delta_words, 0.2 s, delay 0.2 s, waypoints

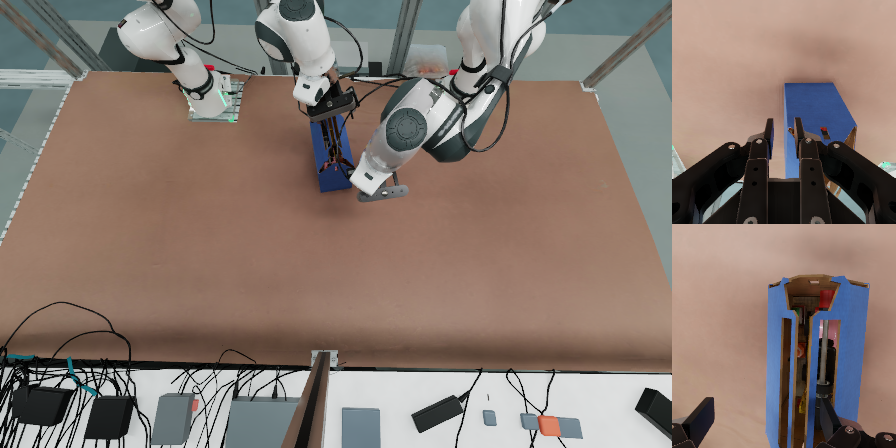R 11 677 568, 25 97 4, -95 25 -18, 89. L 92 696 383, -8 96 26, -98 -3 -18, 24. Camera 932, 1 95 32, 100 -1 0

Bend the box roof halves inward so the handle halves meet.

R left 15 up 3 near 7 tipnear 1 cw 1 tipleft 9 L right 6 up 3 near 1 tipnear 1 cw 1 tipright 2 open 1
